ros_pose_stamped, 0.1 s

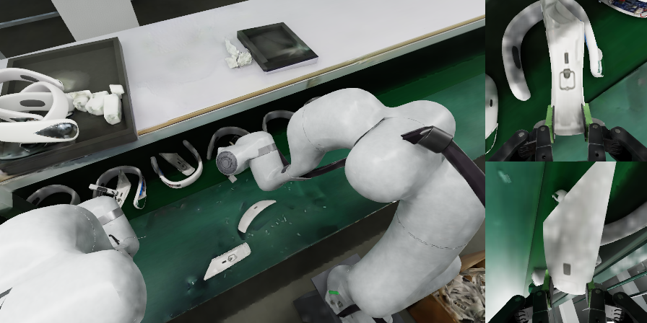R 584 -205 104, 44 -50 -75, 89 35 29, 41. L 568 375 104, 53 -12 -84, -54 -81 -23, 35. Camera 84 86 952, 48 -23 -85, -43 -90 0
right_pose: {position: {x: 0.5842, y: -0.2051, z: 0.1041}, orientation: {x: 0.565, y: 0.744, z: -0.073, w: 0.349}}
right_gripper: {position: 0.0406}
left_pose: {position: {x: 0.5684, y: 0.3747, z: 0.1040}, orientation: {x: -0.908, y: 0.307, z: -0.284, w: 0.032}}
left_gripper: {position: 0.0352}

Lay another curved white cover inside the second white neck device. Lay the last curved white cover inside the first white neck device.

right_pose: {position: {x: 0.6180, y: -0.1729, z: 0.0959}, orientation: {x: 0.507, y: 0.773, z: -0.063, w: 0.376}}
right_gripper: {position: 0.0309}
left_pose: {position: {x: 0.5876, y: 0.3792, z: 0.0879}, orientation: {x: -0.914, y: 0.295, z: -0.276, w: 0.044}}
left_gripper: {position: 0.0255}
